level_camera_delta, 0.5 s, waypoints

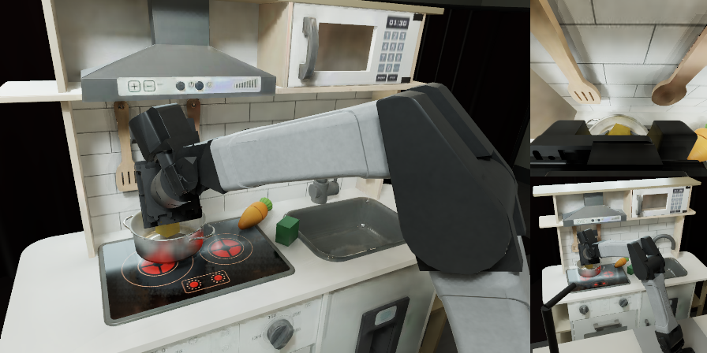R -156 314 524, -38 52 77, 90 0 44, 35. Camera 355, 2 39 92, 100 -5 0

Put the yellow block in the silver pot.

R504504501499502499465
